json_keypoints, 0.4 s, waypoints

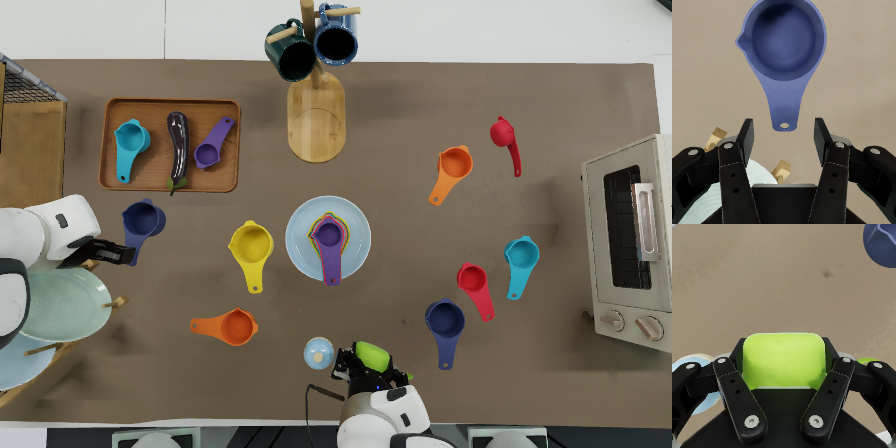R 277 -78 33, 32 -12 -94, -36 -93 0, 74. L 489 420 90, -1 0 -100, -27 -96 0, 55. Camera 461 -5 753, 11 0 -99, 0 -100 0
{"right": {"points": [238.2, -63.0, 145.8, 293.9, -33.5, 33.4, 260.0, -121.5, 33.0]}, "left": {"points": [489.7, 420.2, 209.7, 478.7, 384.2, 89.8, 499.0, 455.9, 89.5]}}

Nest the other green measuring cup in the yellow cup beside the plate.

{"right": {"points": [255.8, -69.6, 174.7, 287.5, -52.3, 57.1, 269.2, -103.2, 57.1]}, "left": {"points": [489.8, 420.2, 209.7, 478.9, 384.4, 89.8, 498.9, 455.6, 89.5]}}
